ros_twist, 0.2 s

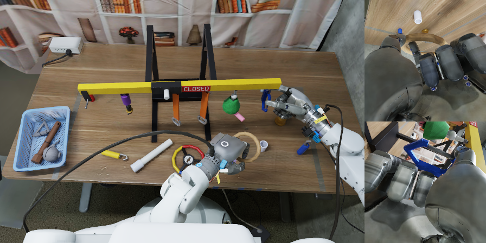R 509 -271 286, -5 100 0, -93 -5 35, 51, tips -60 -131 238, -60 -194 237, -27 -142 137, -6 -144 132, 16 -145 128. L 318 -192 217, 7 -43 -90, 96 -21 18, 8, tips -44 160 222, -43 177 223, -21 153 128, -1 156 123, 20 157 118. Camera 0 -1 1015, 50 1 -87, 2 -100 0

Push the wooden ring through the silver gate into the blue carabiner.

right_twist: {linear: {x: 0.000, y: 0.000, z: 0.000}, angular: {x: 0.00, y: 0.00, z: 0.00}}
right_gripper: {position: 0.035}
right_thumb: {thumb_x: 0.000, thumb_y: 0.000, thumb_z: 0.000}
right_index: {index_x: 0.000, index_y: 0.000, index_z: 0.000}
right_middle: {middle_x: 0.000, middle_y: 0.000, middle_z: 0.000}
right_ring: {ring_x: 0.000, ring_y: 0.000, ring_z: 0.000}
right_little: {little_x: 0.000, little_y: 0.000, little_z: 0.000}
left_twist: {linear: {x: 0.086, y: -0.104, z: 0.052}, angular: {x: -0.08, y: -0.14, z: 0.06}}
left_gripper: {position: 0.000}
left_thumb: {thumb_x: 0.000, thumb_y: 0.000, thumb_z: 0.000}
left_index: {index_x: 0.000, index_y: 0.000, index_z: 0.000}
left_middle: {middle_x: 0.000, middle_y: 0.000, middle_z: 0.000}
left_ring: {ring_x: 0.000, ring_y: 0.000, ring_z: 0.000}
left_little: {little_x: 0.000, little_y: 0.000, little_z: 0.000}
